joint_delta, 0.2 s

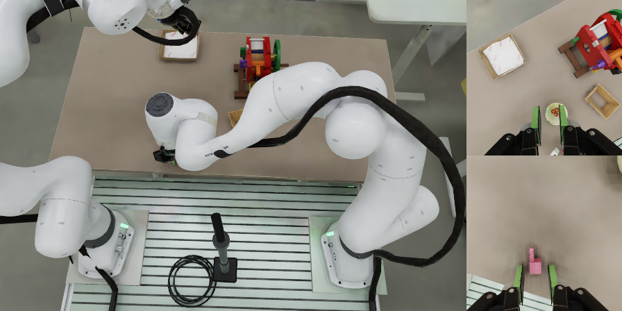R joints 25 29 48 -110 -27 128 64, 217 169 15, -1 0 -100, 43 -90 0, 33. L joints -86 -31 43 -120 30 118 -27, 470 128 332, 33 -20 -92, -41 -91 5, 28. Camera -204 -17 1076, 38 0 -92, 4 -100 1

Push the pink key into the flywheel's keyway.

R501500499500499500500500 L500500500500500500500499
